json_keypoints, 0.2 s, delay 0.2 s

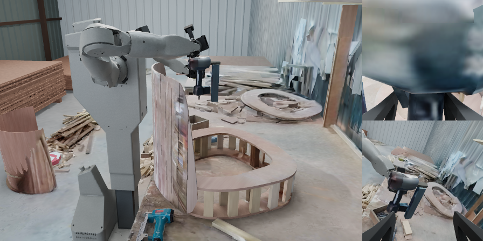R 457 -90 689, 8 100 -1, 92 -7 37, 64. L 448 276 467, 34 -93 16, -94 -35 0, 51. Camera 560 -1745 881, -11 93 -34, 99 12 0
{"right": {"points": [447.3, -209.3, 690.9, 417.8, -86.8, 673.6, 495.9, -92.6, 705.2]}, "left": {"points": [406.6, 387.1, 448.5, 414.5, 263.6, 467.2, 481.1, 288.3, 467.5]}}

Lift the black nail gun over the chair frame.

{"right": {"points": [447.3, -209.3, 691.1, 417.8, -86.8, 673.8, 496.1, -92.7, 705.5]}, "left": {"points": [436.3, 327.1, 507.9, 444.3, 210.8, 540.5, 472.9, 218.2, 545.9]}}
